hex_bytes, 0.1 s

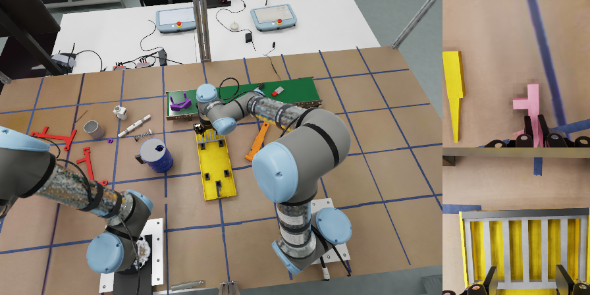R -76 971 525, 0 100 0, 99 0 17, 62. L -805 998 281, 0 100 0, 99 0 -11, 10. Camera 1019, -2 91 42, 100 2 0

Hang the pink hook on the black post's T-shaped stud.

8008008008008008004D47FF7FC7C0800800800FFB
